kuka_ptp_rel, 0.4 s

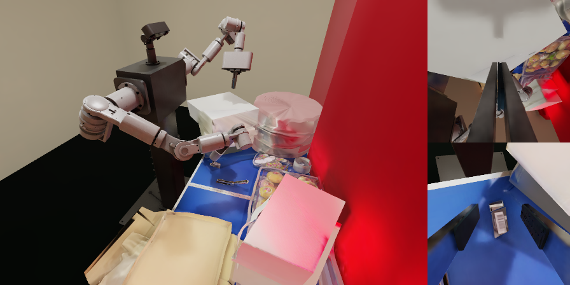R joints -32 102 43 -42 65 103 -125, 317 -5 70, -46 28 -84, 24 95 18, 54. L joints -55 49 25 -106 -146 68 -140, 344 233 404, 4 -50 -87, 100 -5 8, 0. Camera 634 -874 803, -29 77 -56, 94 35 0

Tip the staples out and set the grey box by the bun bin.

R: PTP_REL {A1 -2.26, A2 2.96, A3 -0.63, A4 7.26, A5 -3.04, A6 -5.29, A7 -4.86}
R: GRIP(43.3)
